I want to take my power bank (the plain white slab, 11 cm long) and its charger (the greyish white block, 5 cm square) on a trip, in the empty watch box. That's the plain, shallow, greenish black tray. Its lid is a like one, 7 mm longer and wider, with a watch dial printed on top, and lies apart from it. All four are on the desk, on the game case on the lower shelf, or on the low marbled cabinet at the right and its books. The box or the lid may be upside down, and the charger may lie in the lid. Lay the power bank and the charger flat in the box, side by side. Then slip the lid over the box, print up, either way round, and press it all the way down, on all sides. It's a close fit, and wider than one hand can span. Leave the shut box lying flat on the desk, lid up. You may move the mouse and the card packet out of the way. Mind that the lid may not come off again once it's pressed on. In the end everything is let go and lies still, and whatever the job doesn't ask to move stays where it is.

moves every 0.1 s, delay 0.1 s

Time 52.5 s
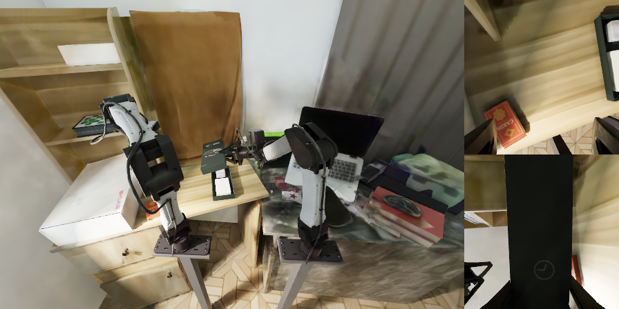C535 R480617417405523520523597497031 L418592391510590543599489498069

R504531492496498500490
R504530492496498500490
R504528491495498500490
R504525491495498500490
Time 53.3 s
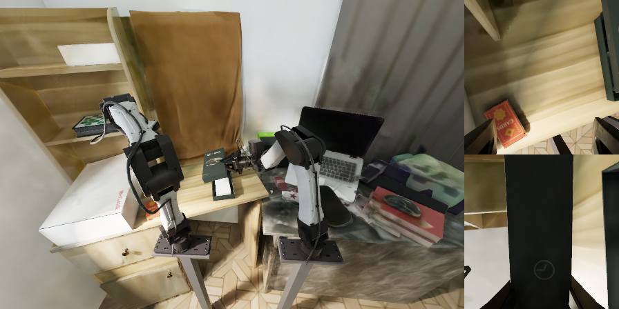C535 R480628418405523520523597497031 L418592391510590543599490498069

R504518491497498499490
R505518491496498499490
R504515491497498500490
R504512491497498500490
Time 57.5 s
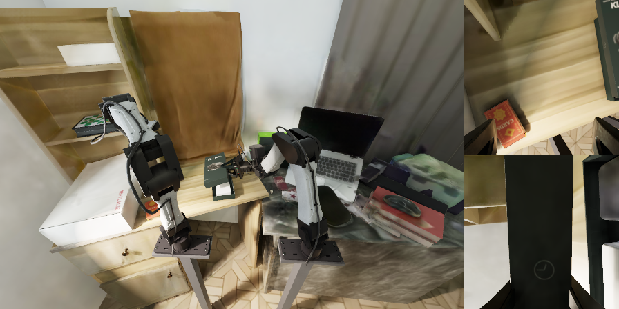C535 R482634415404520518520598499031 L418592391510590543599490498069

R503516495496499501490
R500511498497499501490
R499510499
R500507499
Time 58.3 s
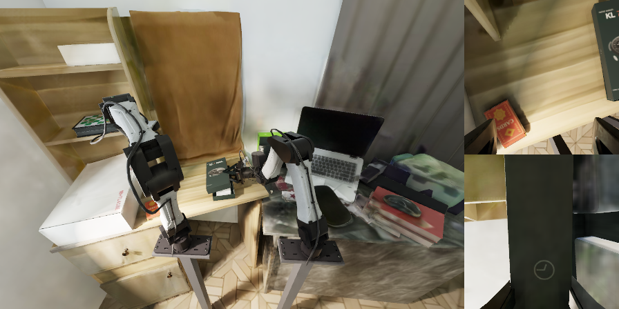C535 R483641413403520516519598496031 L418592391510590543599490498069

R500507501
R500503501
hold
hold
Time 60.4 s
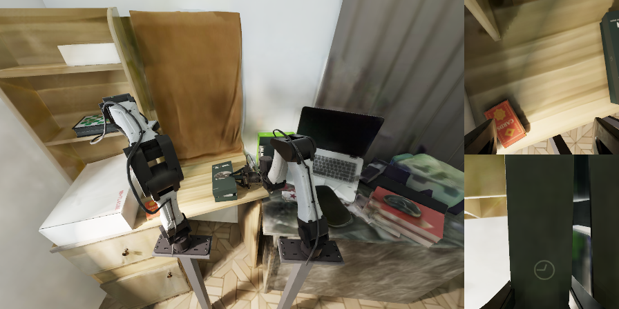C535 R491643409403515517515599496031 L418592391510590543599490498069

R505508497493500505490
R505508497492500505490
R505508497492500505490
R504506497492500503490
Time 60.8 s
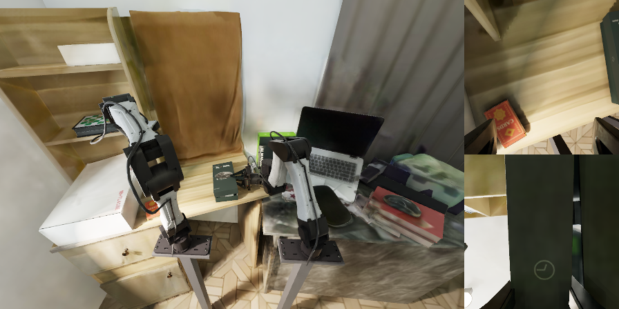C535 R492644409402509517508600494031 L418592391510590543599490498069

R503505498493500501490
R502505498495500500490
R502505498496500500490
R502505498497500500490
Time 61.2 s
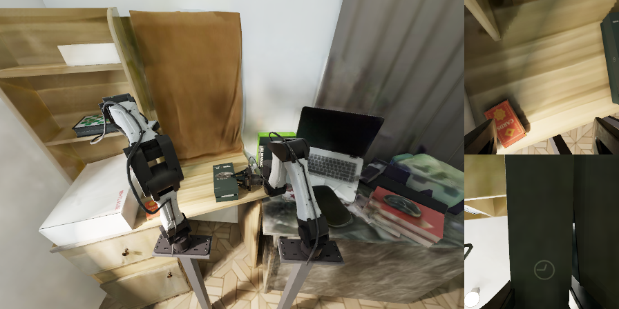C535 R493644409402508516506599491031 L418592391510590543599490498069

R501505498497500500490
R501505498497500499490
R501505499497500499490
R501504499
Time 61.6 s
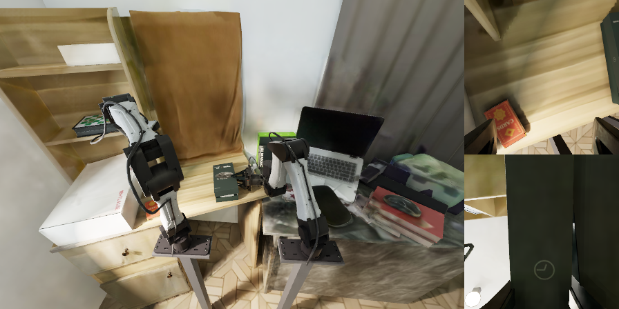C535 R493644409402507516506599491031 L418592391510590543599490498069

R501504499497500499490
R501504499497500499490
R501504499
R501504499
R501504498497500499514
R501503498496500499512
R501501498497500499508
R501504498496501499500
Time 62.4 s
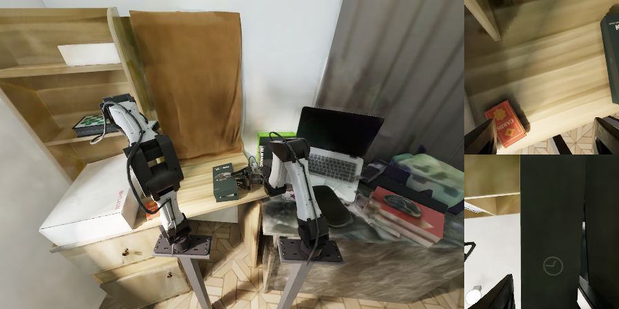C535 R493643409401507516506600492042 L418592391510590543599490498069

R501503498497501499500 L514507499498499500500
R501502498497501499500 L527514499496498501500
R501501498497501499500 L536520497494497501500
R507500497497501499500 L536522494493494501500
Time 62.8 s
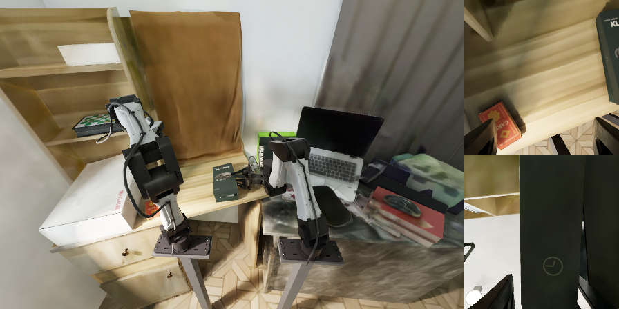C535 R493643409401507516506599491042 L425595392511591541599491495069

R512499496 L534524493492492501500
R516499495 L532526494492491501500
R517497495 L532526494492490501500
R517496495 L532526494492489502500
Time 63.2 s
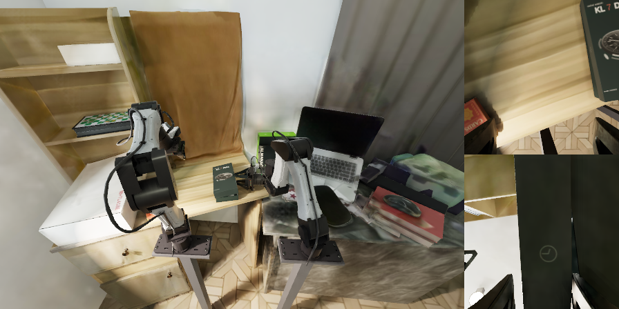C535 R497644408402509516507599486041 L439601391510594534600491495069

R516493495 L531525494492489502500
R516483496505500499500 L530525494492489503500
R517475498507502498500 L530525495493489503500
R518468499510503497500 L529526496493489503500
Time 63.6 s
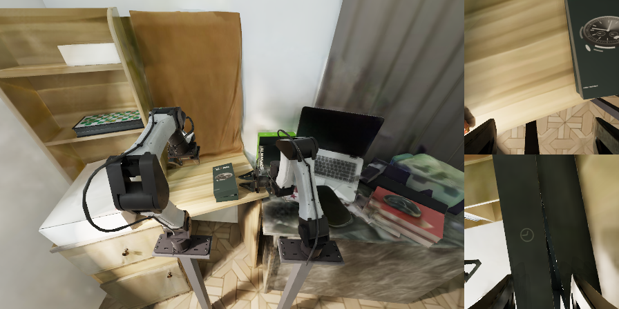C535 R504645406402512518508597478041 L453607390509596527600492497069

R519461501511506494500 L529528497492488503500
R520456501511508490500 L530529497491489503500
R521450504514509488500 L530529497492489504500
R522449508517509486500 L530528496493490504500
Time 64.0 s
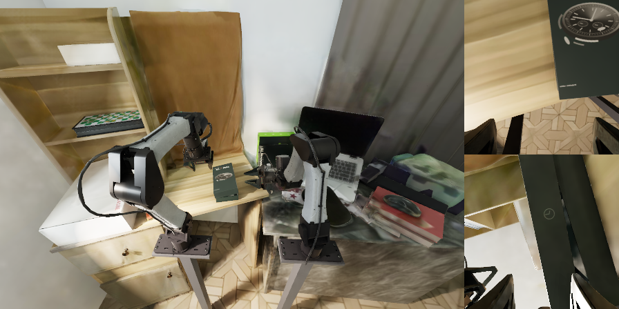C535 R511635404405522522515595472041 L465614390506598519600493502069

R523452510516509484500 L531528496493490504500
R523451514517508483500 L530528496493490504500
R524446517519507481500 L530529496493491504500
R524447517518505481500 L529528497494491504500
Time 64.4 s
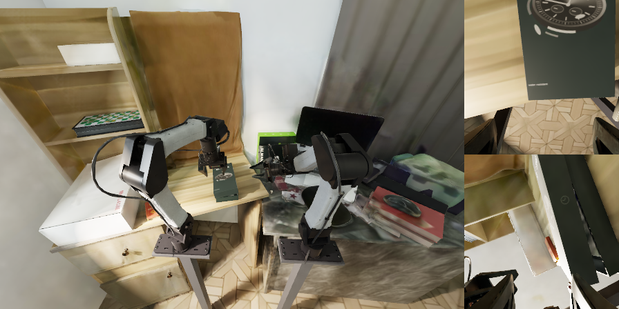C535 R518624402411537528527590467041 L477622389503599511600496506069

R523450516517503481500 L527526498495492504500
R517461516517502485500 L517518499497493503500
R515466513516500486500 L508514501499494502500
R514470509512500487500 L503512503501495501500
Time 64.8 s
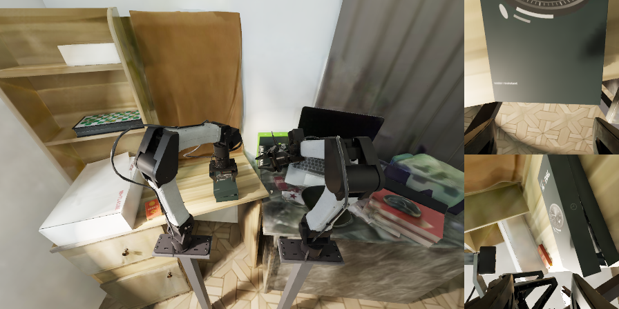C535 R524615403418548530539587469041 L484629387500600505599499510069

R514469510512500488500 L502514502501497501500
R512470510513499489500 L500516498
R510473508511499491500 L498517495499499503500
R509476508510499492500 L497516495498499503500
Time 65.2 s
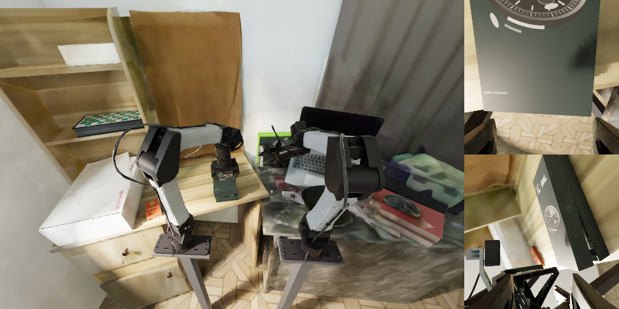C535 R527610403421554530546583469041 L486631389502600507599497512069

R508478508510499492500 L497515496498499503500
R507480508509499492500 L497515496499499503500
R507481507508500493500 L497515496499499503500
R507483508507500493500 L496515495498499503500
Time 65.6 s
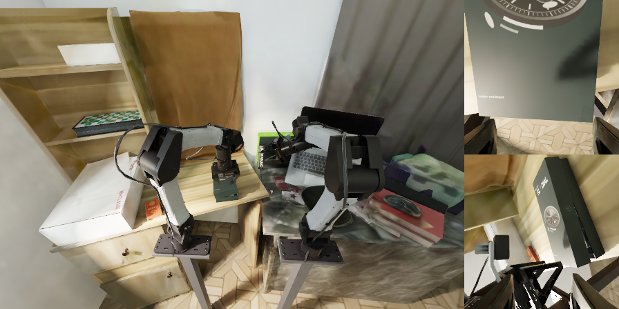C535 R529606404424557530550582471041 L486633389502600507599497512069

R506486508507500494500 L496512495498499503500
R504489508507500495500 L496511495499499503500
R503492507506500496500 L496510495499499503500
R503492506506500497500 L496509495499499503500
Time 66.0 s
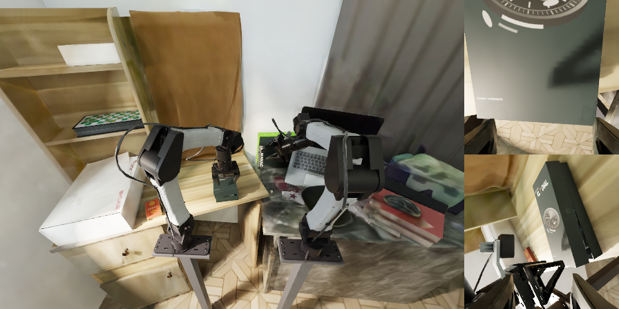C535 R530605404425558531551581472042 L486633389501600506599498512069

R502492506506500497500 L496509496499498503500
R502492506506500497500 L496509496499499503500
R502492506505500497500 L496509496
R502492506505500497500 L496509496
R502492506506500497500 L496509496
R502492506506500497500 L496509496
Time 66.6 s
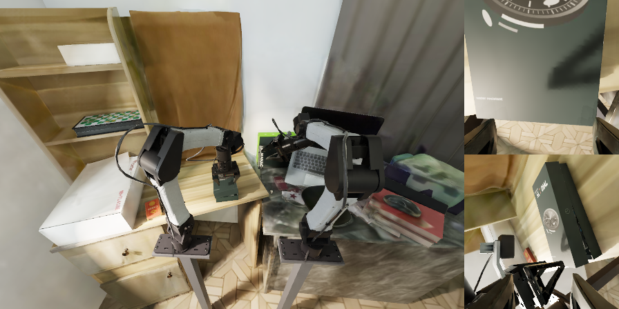C535 R530605404425558531551581472042 L486634389501600506599498512069

R502492506505500497500 L496507497
R502492506505500497500 L497504499
R502492506506500497500 L499501500
R502492506506500497500
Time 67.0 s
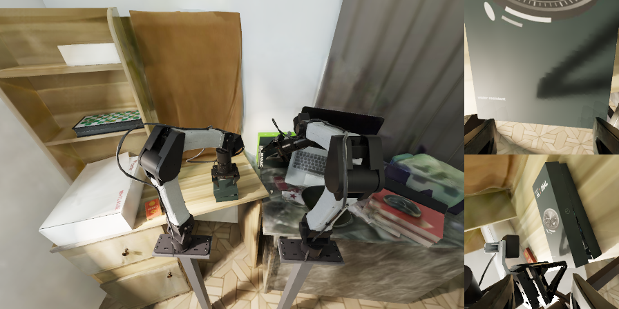C535 R530605404425559531552581472042 L485635388499600505599500512069

R502492506505500497500
R502491506506500497500
R502492506506500497500
R502492506505500497500 L500505500
R502492506505500497500 L500510500
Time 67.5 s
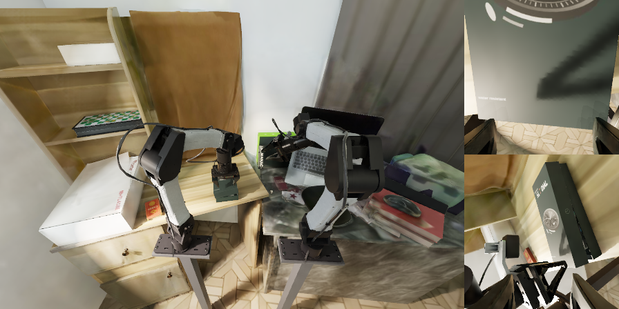C535 R530605404425559531552581472042 L485636388499600506599500513069

R502492506506500497500 L499514498
R502491506506500497500 L498515498
R502492506505500497500 L498513498
R502492506505500497500 L498512498
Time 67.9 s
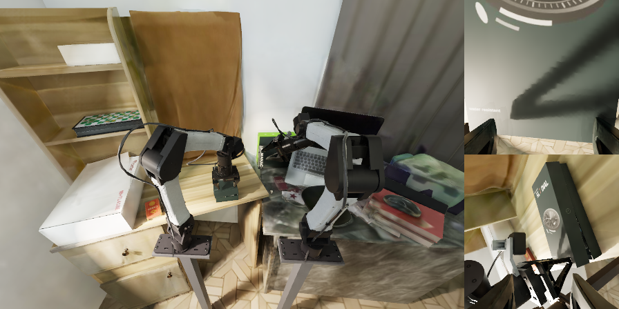C535 R530605404425559531552581472042 L485640388499600506599500513069

R502492506506500497500 L498510499
R502492506506500497500 L499509500
R502492506505500497500 L499509499
R502492506505500497500 L498509499
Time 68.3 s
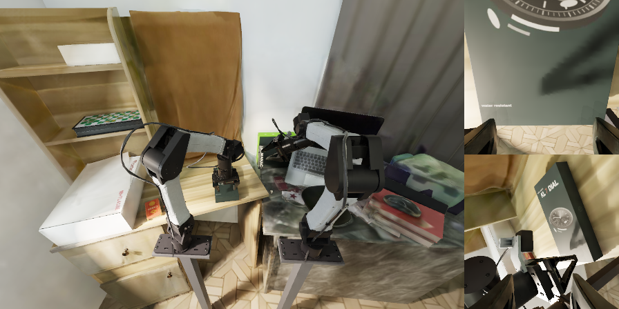C535 R530605404425559531552581472042 L485644388499600506599500513069

R502492506506500497500 L498506499
R502491506506500497500 L499503499
R502492506505500497500 L499501500
R502492506505500497500
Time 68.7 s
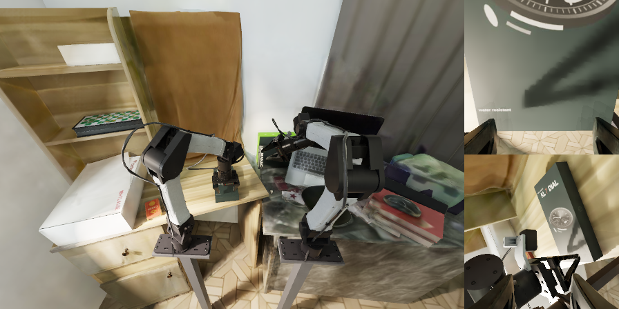C535 R530605404425559531552581472042 L485645388499600506599501513069

R502492506506500497500
R502492506506500497500
R502492506505500497500
R502492506505500497500
R502492506506500497500
R502491506506500497500
R502492506506500497500
R502492506505500497500
R502492506505500497500
R502491506506500497500
R502492506506500497500 L498498515499501499500
R502492506505500497500 L496496529498501499500
R502492506505500497500 L497492541498501498500
R502491506506500497500 L501487546498502497500
R502492506506500497500 L501487544498503496500
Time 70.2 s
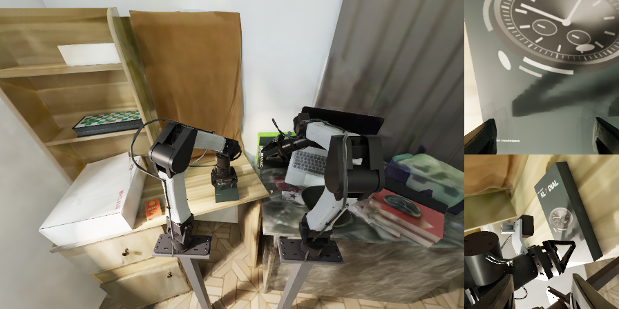C535 R530605404425559531552581472042 L482646398496600503599503515069

R502492506505500497500 L502489541498503496500
R502492506505500497500 L503491529498503496500
R502491506506500497500 L505498520499503496500
R502492506506500497500 L505504515499503496500
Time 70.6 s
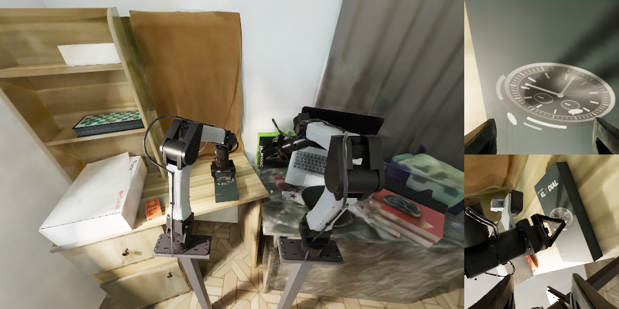C535 R530605404425559531552581472042 L481646408496600500599504514069

R502492506505500497500 L505503511499502496500
R502492506505499497500 L505503510501501496500
R502492506506500497500 L507502510502501496500
R502491506506500497500 L506504507501501496500
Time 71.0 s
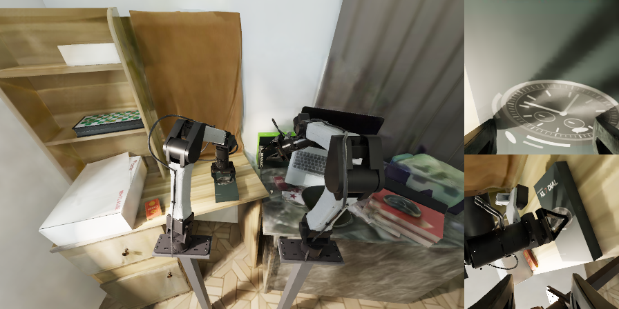C535 R530605404425559531552581472042 L481649409497600499599503512069

R502491506506500497500 L504504504500501497500
R502491506506500497500 L504506503500500497500
R502491506506500497500 L502509501
R502491506506500497500 L501512499
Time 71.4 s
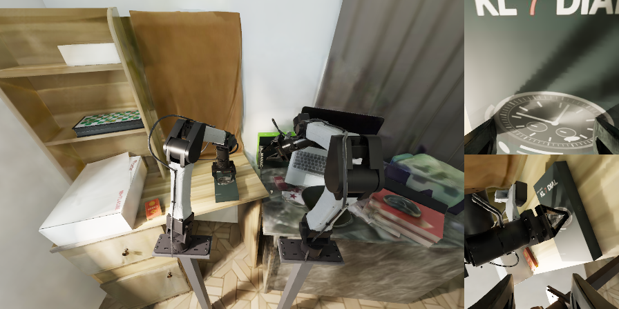C535 R530605404425559531552581472042 L482649411498600501599502512069

R502491506506500497500 L501514498497500498500
R501491506506500498500 L501515497497500499500
R501493504504500499500 L501514497497500499500
R500495502 L501514497497500499500
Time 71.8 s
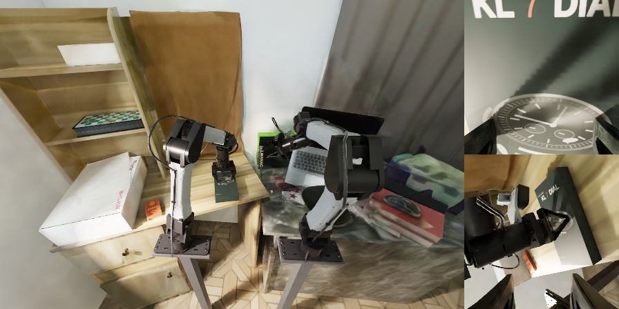C535 R530604405426559533553581474042 L482650411499600501599501512069

R500495501 L501514497497500499500
R500496501 L501515497497500499500
R500497501 L501514497497500499500
R500497500 L501514497497500499500
R500497501 L501514497497500499500
R500497500 L501514497497500499500
R500497500 L501514497497500499500
R500497500 L501514497497500499500
R500497500 L501514497497500499500
R500497500 L501515497497500499500
R500497500 L501514497497500499500
R500497501 L501514497497500499500
R500497500 L501514497497500499500
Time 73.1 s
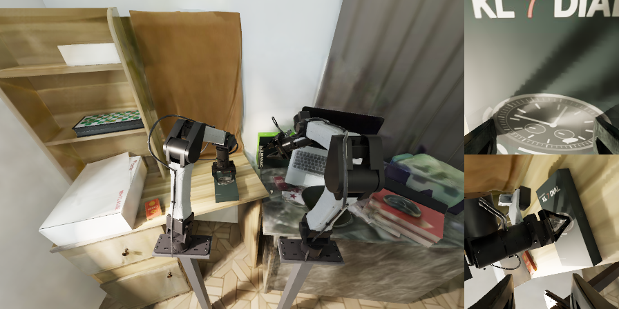C535 R530603405426559533553581475042 L482650411499600501599501512069

L501514497497500499500
L501514497497500499500
L501514497497500499500
L501502497497500499500
L501489497497500499500
L501477496497500499500
L502465498
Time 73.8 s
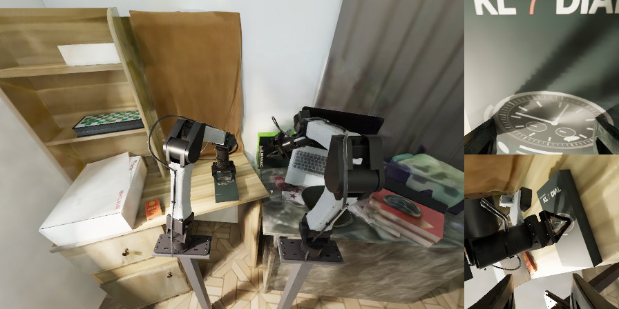C535 R530603406426559533553581475042 L481649408497600497599503512069

L501452497504500496500
L497443491506500496500
L493435482508500496500
L491434480509500496500
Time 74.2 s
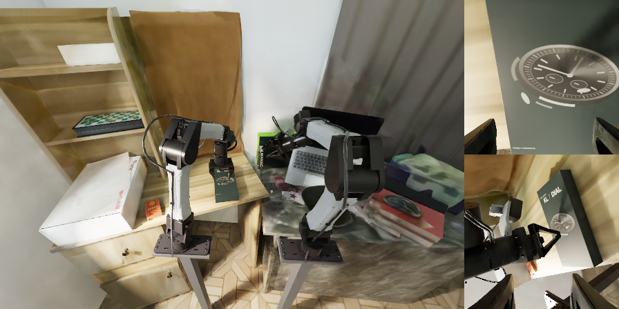C535 R530603405426559534553581475042 L478637403496600495599505512069

L495452489508500496500
L499470499507500497500
L502484504505500498500
L502487503503500498500
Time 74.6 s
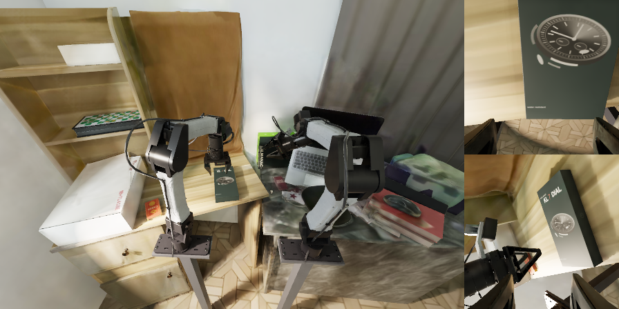C535 R530602405426559534553581475042 L476628399498600499599502512069

L502487503503500498500
L502487503503500498500
L502487503503500498500
L502487503503500498500
L502487503503500498500
L502488504503500498500
L502491502503500499500
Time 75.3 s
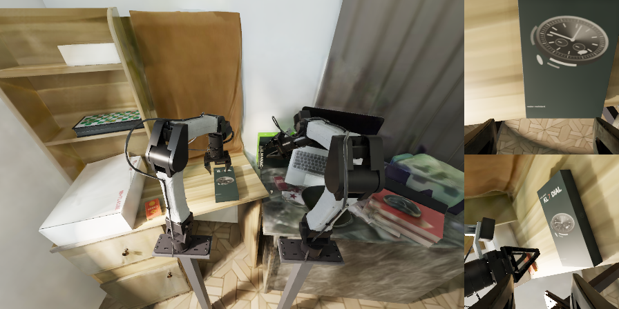C535 R530603405426559534553581475042 L477626400498600500599502512069

L501494501
L500495500
L500495500
L500495500
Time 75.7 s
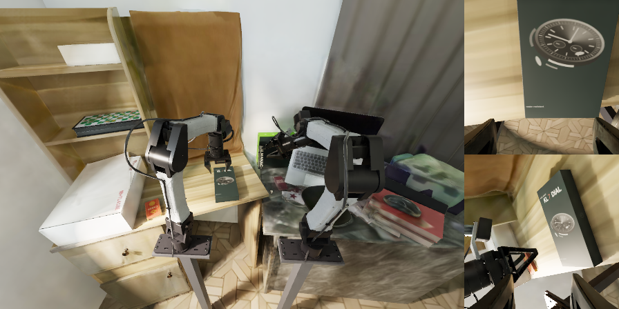C535 R530603405426559534553581475042 L477626400499600501599501512069

L500496500
L500495501
L499496500
L500496501
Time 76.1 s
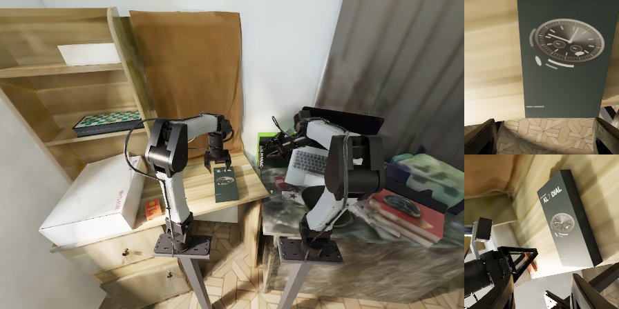C535 R530603405426559534553581475042 L477626400499600501599501512069

L500496500
L500496500
L499496500
L499496500
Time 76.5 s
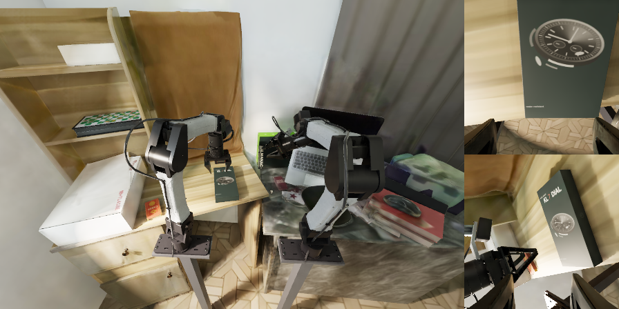C535 R530603405426559534553581475042 L477626400499600501599501512069

L500496501
L500496500
L500496500
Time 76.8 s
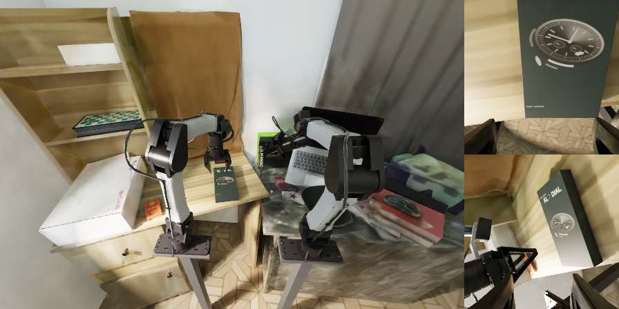C535 R530603405426559534553581475042 L477626400499600501599501512069

L500496501
L499496501
L500496500
L500496500
L500496500
L500496501
done
